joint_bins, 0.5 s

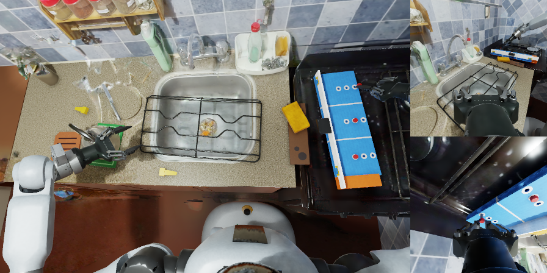R joints 42 26 -112 70 -102 -1 43, 596 -417 441, 51 53 -68, -73 68 -1, 14. L joints 149 -27 -111 -106 -59 13 66, 363 370 605, 51 -72 -47, -82 -57 0, 76. Camera 148 7 1363, 26 16 -95, 3 -99 -16

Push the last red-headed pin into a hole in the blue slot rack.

133 138 125 128 122 148 125 69 128 128 128 128 128 128 128 193
